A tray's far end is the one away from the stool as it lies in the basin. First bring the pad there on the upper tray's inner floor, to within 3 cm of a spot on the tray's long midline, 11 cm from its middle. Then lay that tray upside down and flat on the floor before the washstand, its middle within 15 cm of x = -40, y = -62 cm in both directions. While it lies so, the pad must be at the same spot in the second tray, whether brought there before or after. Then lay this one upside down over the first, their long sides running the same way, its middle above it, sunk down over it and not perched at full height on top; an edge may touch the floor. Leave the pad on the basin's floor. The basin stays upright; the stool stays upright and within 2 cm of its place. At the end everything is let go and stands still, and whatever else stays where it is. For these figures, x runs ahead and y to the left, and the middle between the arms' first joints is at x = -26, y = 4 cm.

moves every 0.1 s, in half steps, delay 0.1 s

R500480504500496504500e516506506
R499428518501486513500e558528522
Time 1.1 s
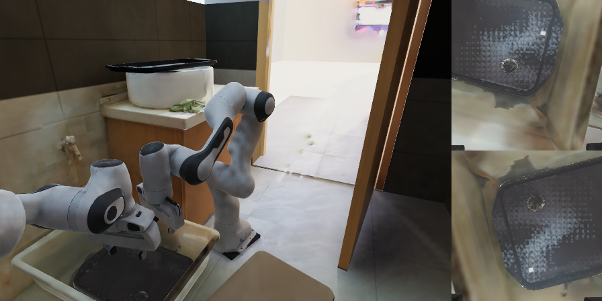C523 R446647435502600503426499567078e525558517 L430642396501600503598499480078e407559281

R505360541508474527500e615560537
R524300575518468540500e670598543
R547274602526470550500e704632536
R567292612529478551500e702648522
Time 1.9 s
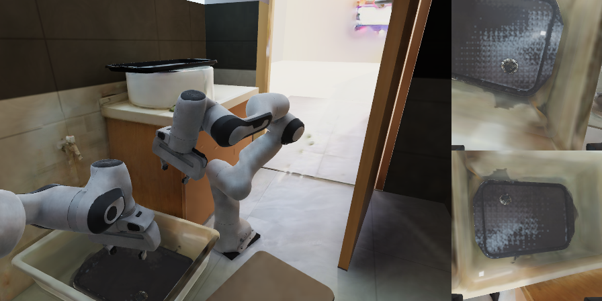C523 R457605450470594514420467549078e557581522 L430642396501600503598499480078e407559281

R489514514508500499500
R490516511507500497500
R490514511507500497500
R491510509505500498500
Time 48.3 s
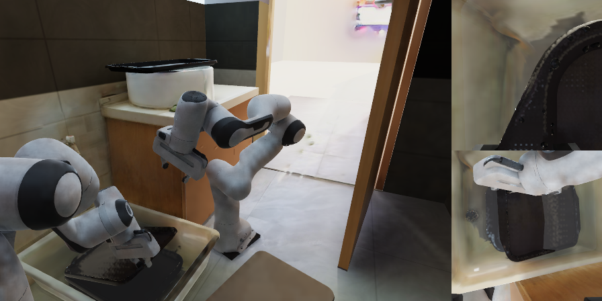C523 R455607452470594517419466548078e558581521 L430675421542589482420546540033e414555337

R460532489508496514500 L482430495486504484500
R448544490514496516500 L481422496485504481500
R440552489514496518500 L481416496484504479500
R448546490513498514500 L485428496487504480500
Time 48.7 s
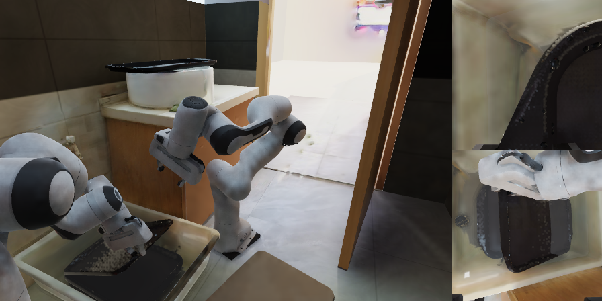C523 R450610449463591519421458546078e558580518 L426665423550584477425555537033e412555336

R445550489514498516493 L481422497485504476500
R440550489514498518493 L481418502484502474500
R449542490512498517500 L488430503485502476500
R447548489512498517500 L483428510484500474500
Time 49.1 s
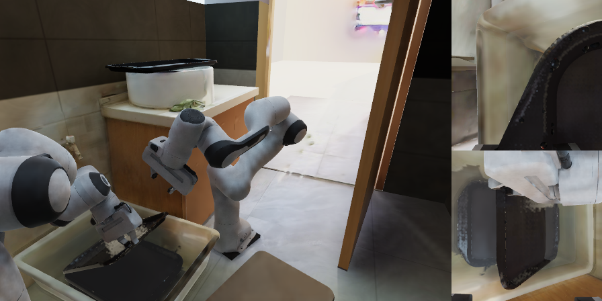C523 R442616448455586523424450542070e557578514 L421654423558576471432565535033e410555336

R442552487513498518500 L477428517483500471500
R451544489511498515500 L481446517485502476500
R446552491512498517496 L477450523484502474500
R439556492513498518500 L475456527484502474500
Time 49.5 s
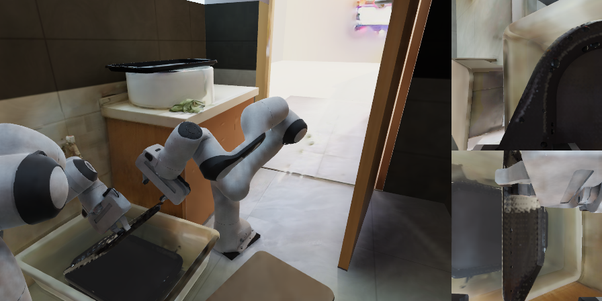C523 R436621446448581526428442538069e556574508 L417643425566568468439573531033e409556337

R434562494511498515494 L476458526482502475500
R436566498508500508500 L480466524483504477500
R447558499 L488480518485504481500
R454550501 L501494513489504485500
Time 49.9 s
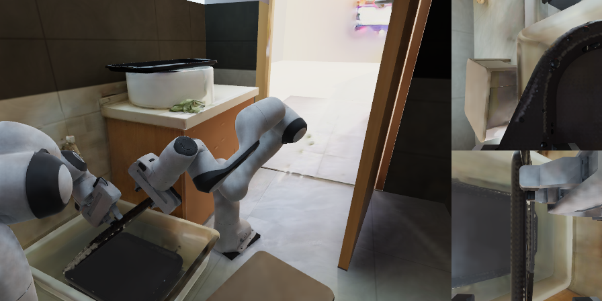C523 R427628446443577529432436535061e552570501 L411636428571561466446579528033e407557342

R462542499 L510504507491504489500
R469536499 L514510502491502491500
R473532499 L514510502493502490500
R480528500 L514510502493502490500
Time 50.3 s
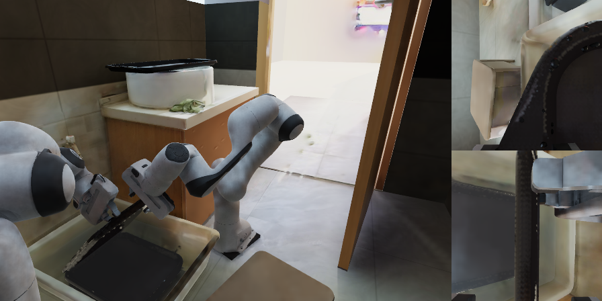C523 R422632446444577529431437535061e548567496 L410635428572560465447580527033e407558344

R480526500 L514510502494502492500
R483524501 L513510501495504494500
R481526502 L511510500496504495500
R481526502 L507506501
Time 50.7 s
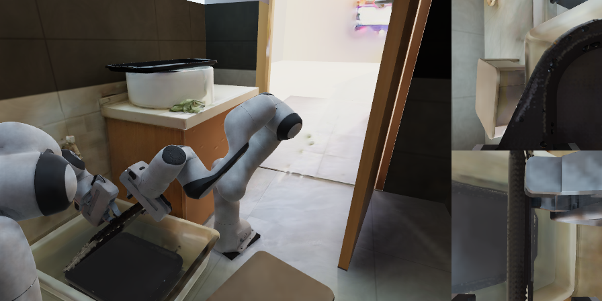C523 R420634446443577529431436535061e546565494 L412636428575556463451583526033e407559346

R485524500e470482496 L504504500
R489522500e474484501
R493518499
R495514498 L497496499
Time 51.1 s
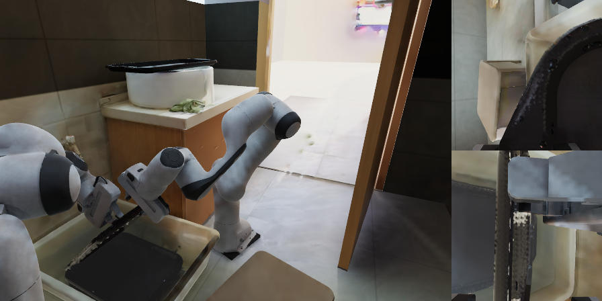C523 R419635446443577530432436535061e544564493 L413637429574555462452584526033e407559347

R497512497 L496494500
R497512497 L496494500
R497512497 L496496500
R499510498 L497496499
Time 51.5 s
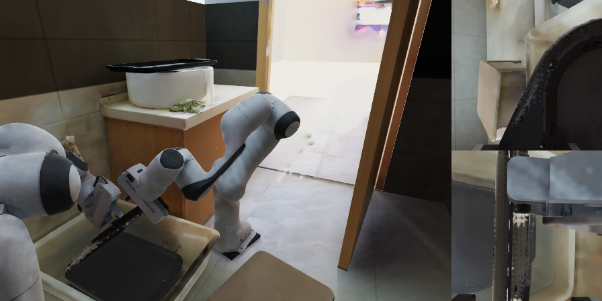C523 R418636446443576530432435535061e543563493 L413637429574555462452584526033e407559347

R502508499 L497496499
R504502498 L497496499
L497496499
L497496499
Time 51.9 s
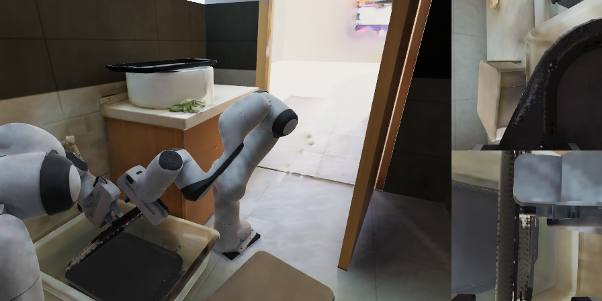C523 R418637446443577529431436535061e542562493 L413637429574555462452584526033e407559347

L497496499
R502498504 L497496499
R502498504 L497496499
R502498504
R502498504
R502498504
R502496504
R502496504
R498500505501500502478
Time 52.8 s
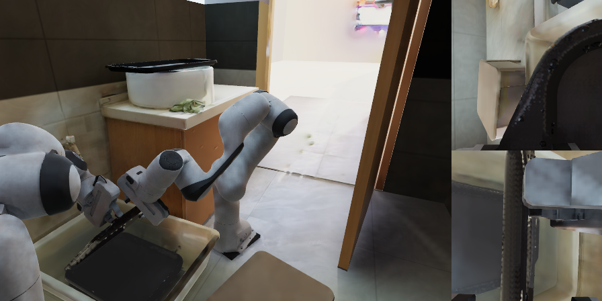C523 R418637446443577529431436535061e542562493 L412637429574555462451583526033e407559347

R496502506501500502478 L500500496
R496502506501500502460 L500500496
R495502504501500502471 L500500496
R495500502499500503476 L500500496
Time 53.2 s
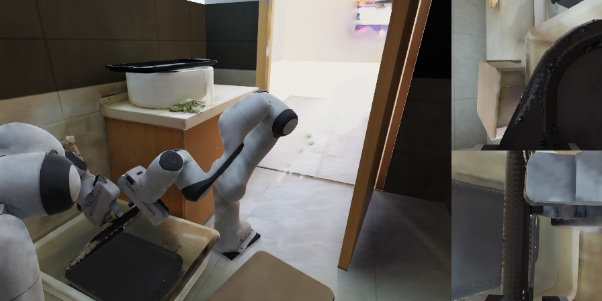C523 R418638446443577530431436535004e542562493 L412637429574555462451583525033e407559347

R496500502
R496500502
R496500502
R496500502
hold
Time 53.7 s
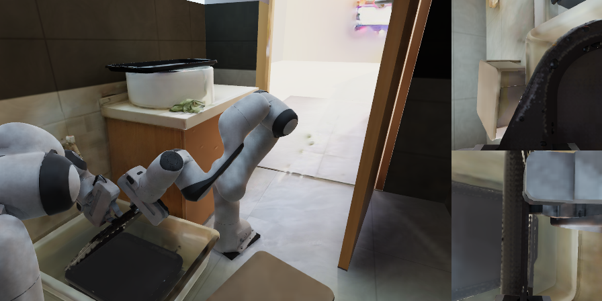C523 R418637446443577529432436535004e542562493 L412636429574555462451583525032e407559347

L501502497
L503502497
L504502498
L504502498
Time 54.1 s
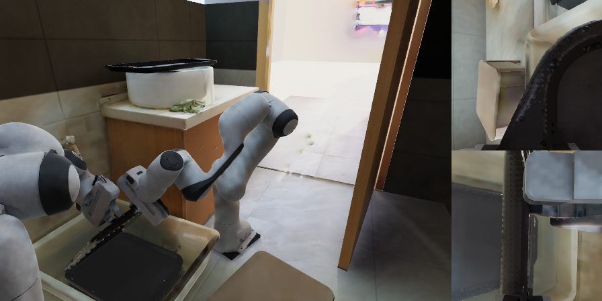C523 R418637446442576529432436535004e542562493 L412636429574556462451583525032e407559347

L504502498
L504502498
L504502498
L504502498
L504502498
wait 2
L504502498500500500523
L504502498500500500523
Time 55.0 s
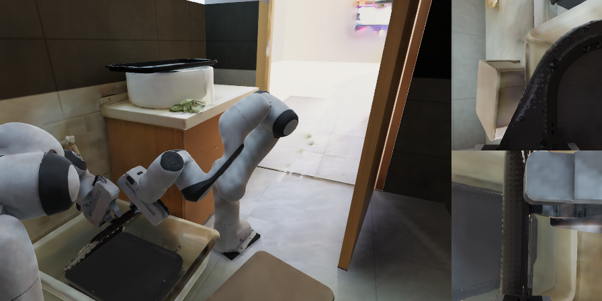C523 R418637446442576529432435535004e542563493 L412636429574556462450583525037e407559347

L502500499500500500517
R501498497 L495500504
R502498495 L493498503
R502498495 L495496502
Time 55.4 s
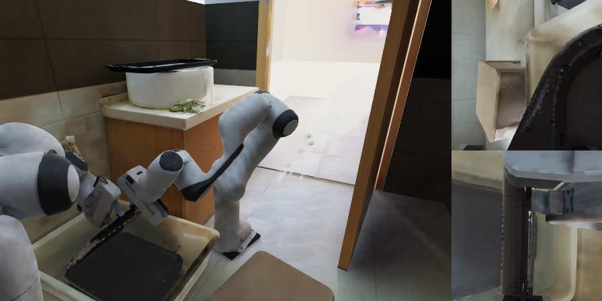C523 R418638447443576530432435535004e542563492 L413637428574556462450583525053e407559346

R502498495 L495496502
R502498495 L495496502
R502498495 L471482498
R502498495 L445470494
R502498495 L424464477
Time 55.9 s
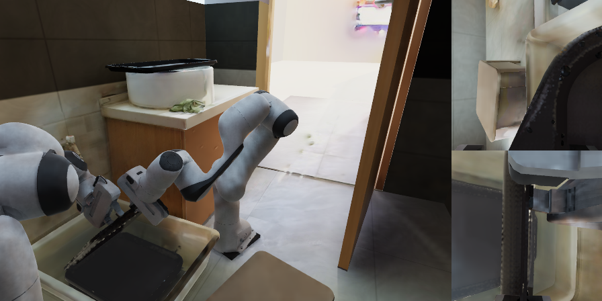C523 R418638447443576530432435535004e542563492 L410635427574555462450583525053e406558345

R502498495 L412462465
R502498495 L412466456
R504484494498500495496 L420474448
R504468494496500491496 L426480441
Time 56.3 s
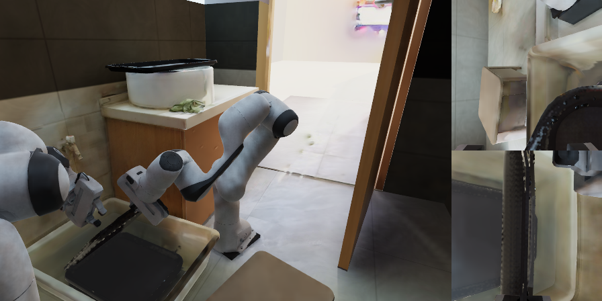C523 R418638447443576530432435535004e542563493 L399630421574556463449583523053e404557341

R504454494494500487496 L432486436
R506430493489500481496 L441494426
R508414492488500477496 L450502417
R509402490486500473496 L457506412503504497500
